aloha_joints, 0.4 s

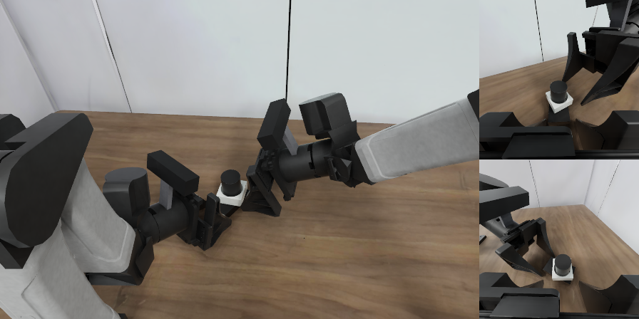R joints 36 116 65 14 -41 -25, 339 112 41, 12 88 -45, 99 -14 -1, 74. L joints 6 92 10 57 39 15, 302 180 11, 76 -56 -34, -59 -81 3, 62. Camera -99 48 558, 70 14 -70, 14 -99 -5
[0.097, 1.614, 0.166, 0.994, 0.682, 0.266, 0.84, 0.622, 2.027, 1.140, 0.249, -0.707, -0.434, 1.00]

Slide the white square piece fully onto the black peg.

[0.246, 1.225, 0.142, 0.608, 0.799, 0.338, 1.00, 0.536, 1.815, 1.116, 0.054, -0.798, -0.508, 1.00]
